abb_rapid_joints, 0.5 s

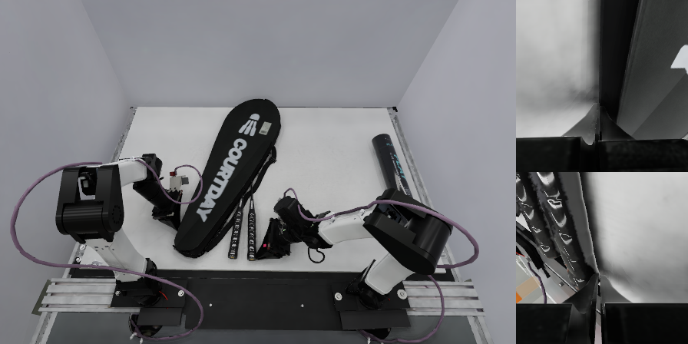R joints 50 91 28 12 -23 67, 114 -1 17, 5 69 -73, -7 -72 -69, 0. L joints 4 100 52 -52 25 16, 203 261 21, -12 -42 -90, -15 -89 43, 0. Camera -163 -7 854, 57 1 -82, 1 -100 -1
T_ROB_R: MoveAbsJ [49.5,91.4,27.5,12.3,-23.0,66.8], vmax, fine, tool0;
T_ROB_R: g_MoveTo 0.0;
T_ROB_L: MoveAbsJ [4.1,99.8,51.8,-52.2,24.6,16.4], vmax, fine, tool0;
T_ROB_L: g_MoveTo 0.0;

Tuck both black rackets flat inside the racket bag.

T_ROB_R: MoveAbsJ [54.7,99.8,38.5,13.0,-18.6,71.1], vmax, fine, tool0;
T_ROB_L: MoveAbsJ [3.4,99.0,50.4,-50.3,25.0,14.4], vmax, fine, tool0;
